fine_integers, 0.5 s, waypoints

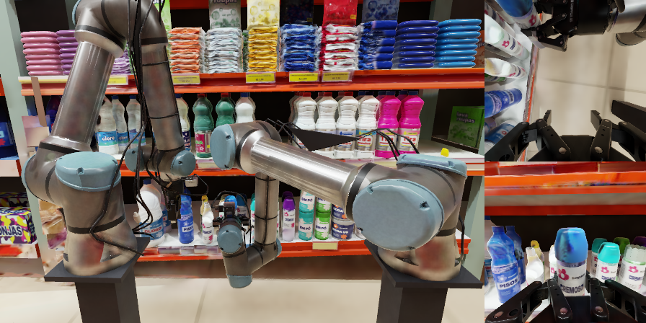R 490 98 359, 97 7 -24, 7 -100 1, 48. L 369 288 397, -1 -2 -100, -99 -13 1, 76. Camera -553 -1 866, 97 5 -25, 4 -100 -2
49000,9814,35933,-24389,-990,-19173,4768,36893,28833,39725,23439,-20587,55,7609

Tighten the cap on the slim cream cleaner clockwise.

50240,6483,37205,-24765,-51,-19497,708,36899,28830,39719,23439,-20587,55,7626
